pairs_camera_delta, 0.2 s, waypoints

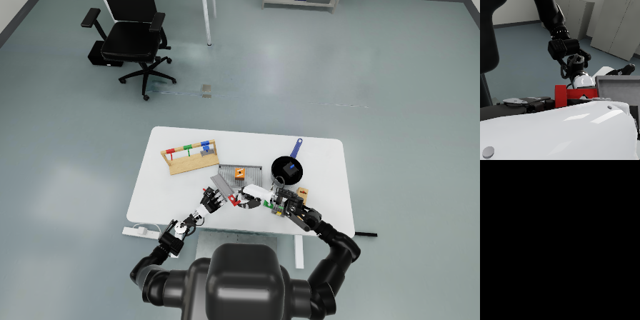R -12 193 997, -83 56 1, -54 -81 21, 12, tips -54 121 195, -56 171 188, -63 128 153, -84 130 144, -104 131 134. L -101 126 1041, 20 -87 -45, 63 -23 74, 83, tips 38 100 194, 36 202 184, 56 130 159, 76 134 150, 96 137 141. Camera 1147, 2 -43 -90

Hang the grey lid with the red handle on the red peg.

R: position x=-8 y=-3 z=+1 rotation rx=-0.4 ry=-0.6 rz=+0.8 grip=-12 thumb thumb_x=+0 thumb_y=+0 thumb_z=+0 | L: position x=+0 y=+0 z=+0 rotation rx=+0.0 ry=+0.0 rz=-0.1 grip=+3 index index_x=+0 index_y=-1 index_z=+0
